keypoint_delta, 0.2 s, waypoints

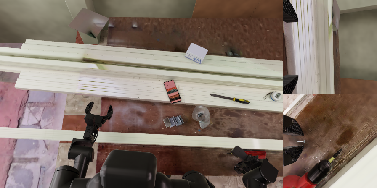R 586 1275 31, 0 100 -1, 72 0 69, 21. L -239 1168 408, 20 26 94, 98 -1 -20, 105. Camera 1298, 0 93 37, 100 0 0

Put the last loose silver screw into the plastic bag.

R500508501502500503496500497
